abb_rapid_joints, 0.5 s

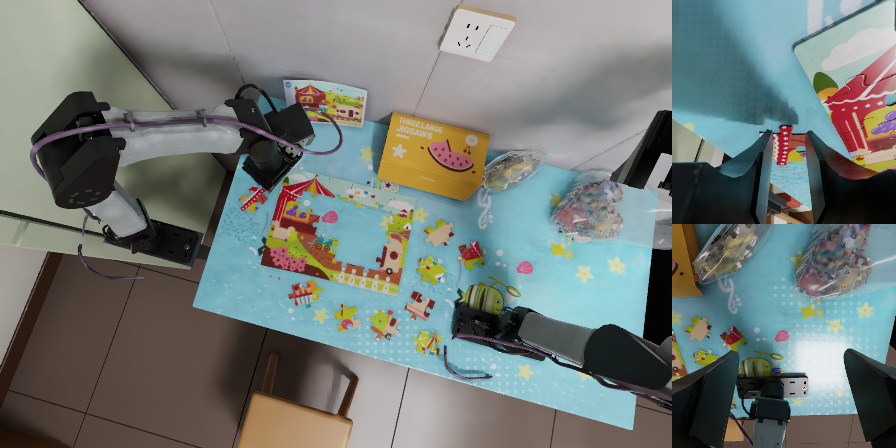R joints -11 86 110 -88 -5 -10, 272 -446 301, 45 -1 -89, -1 -100 0, 86. L joints -47 104 65 -50 0 -20, 185 182 23, 2 -2 -100, -45 -89 1, 26. Camera -10 -35 832, 18 5 -98, 26 -97 0
T_ROB_R: MoveAbsJ [-11.4,85.8,109.9,-88.1,-4.8,-9.9], vmax, fine, tool0;
T_ROB_R: g_MoveTo 86.2;
T_ROB_L: MoveAbsJ [-47.0,103.9,65.1,-49.6,0.0,-20.1], vmax, fine, tool0;
T_ROB_L: g_MoveTo 26.5;

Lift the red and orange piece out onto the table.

T_ROB_R: g_MoveTo 87.0;
T_ROB_L: MoveAbsJ [-54.9,109.6,80.8,-57.9,-0.2,-45.5], vmax, fine, tool0;
T_ROB_L: g_MoveTo 26.1;
